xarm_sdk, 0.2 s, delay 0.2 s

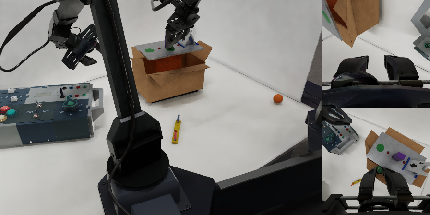R 424 29 233, 38 28 -88, 58 -81 0, 17. L 511 262 188, 52 -56 -65, -4 74 -67, 29. Camera -395 415 586, 76 -33 -56, -39 -92 0
right.set_servo_cartesian([423.8, 29.0, 233.0, -179.9, -28.2, 35.4])
right.set_gripper_position(214)
left.set_servo_cartesian([511.4, 262.1, 187.9, -134.1, 21.4, -156.4])
left.set_gripper_position(366)

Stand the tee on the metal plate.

right.set_servo_cartesian([474.8, 61.2, 251.5, -179.8, -30.2, 33.8])
right.set_gripper_position(40)
left.set_servo_cartesian([511.7, 262.2, 187.8, -134.1, 21.4, -156.3])
left.set_gripper_position(358)
